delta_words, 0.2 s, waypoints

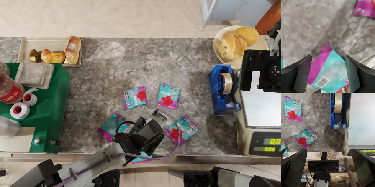R 321 474 216, 0 87 49, 100 2 -4, 87. L 16 781 101, 33 87 37, 77 -2 -63, 66. Camera 800, 0 93 36, 100 1 0

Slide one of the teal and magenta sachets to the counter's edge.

R right 0 L left 3 up 5 away 1 tipaway 1 ccw 1
